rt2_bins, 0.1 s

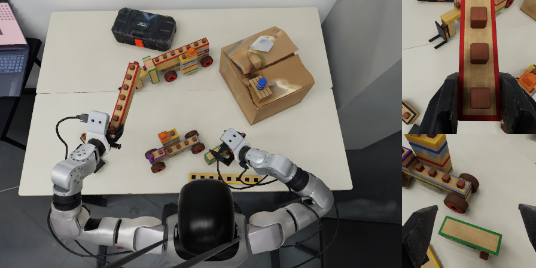R 286 -52 147, 53 64 -56, 77 -63 0, 78. L 308 254 258, 76 -25 -59, -28 -96 5, 31. Camera 14 3 1034, 32 0 -95, -2 -100 -1

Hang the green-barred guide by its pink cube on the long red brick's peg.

0 128 128 128 128 128 128 10 124 119 133 128 126 113 255
